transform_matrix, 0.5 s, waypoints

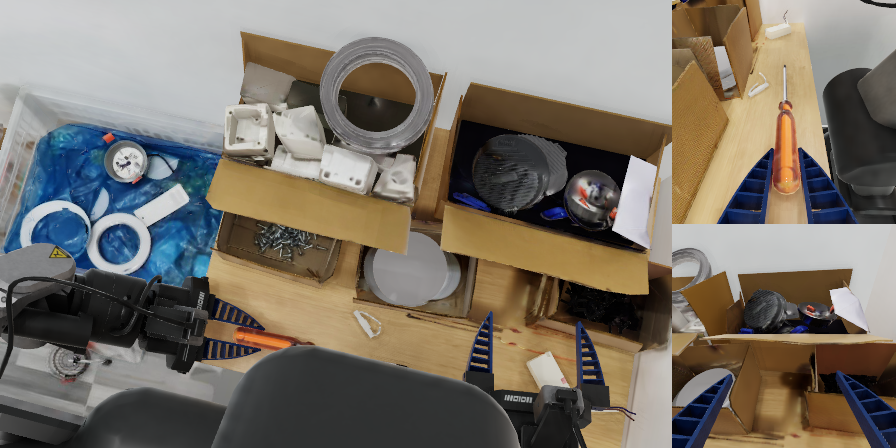R 243 -217 145, 96 13 -26, 12 -99 -5, 102. L 162 120 33, 4 -90 -42, -100 -4 0, 23. Camera 120 -5 1146, 19 4 -98, 23 -97 0
right matrix: 0.261 0.122 0.958 0.243 -0.013 -0.991 0.130 -0.217 0.965 -0.046 -0.257 0.145; gripper: 0.102
left matrix: 0.019 -0.999 0.038 0.162 -0.424 -0.042 -0.905 0.120 0.905 0.001 -0.425 0.033; gripper: 0.023

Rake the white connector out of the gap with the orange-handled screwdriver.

left matrix: 0.011 -0.999 0.037 0.166 -0.388 -0.038 -0.921 0.119 0.922 -0.004 -0.388 0.019; gripper: 0.000
